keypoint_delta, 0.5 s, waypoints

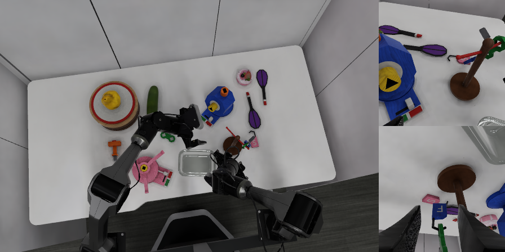R 161 1154 193, 29 85 44, -73 -10 68, 37. L 40 1118 297, 70 71 8, 16 -6 -98, 89. Camera 1257, 0 96 27, 100 0 0

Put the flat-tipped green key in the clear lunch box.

R494483490501499500501500500 L500500500501500496499501504
